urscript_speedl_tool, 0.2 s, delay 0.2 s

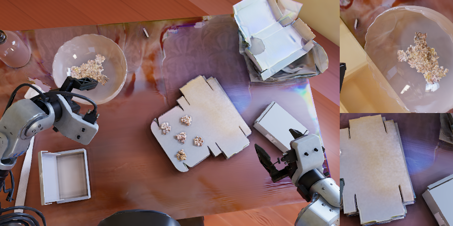R 278 652 86, -32 58 75, 92 2 38, 82. L -141 662 177, 39 82 43, -55 58 -60, 82. Camera 858, 7 97 21, 100 -7 0

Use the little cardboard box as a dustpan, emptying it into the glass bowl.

speedl(in_tool([0.000, 0.000, 0.000, 0.00, 0.00, 0.00]), a=5) # right
rq_move(0) # right
speedl(in_tool([0.006, 0.103, 0.002, -0.37, 0.11, 0.62]), a=5) # left
rq_move(0) # left
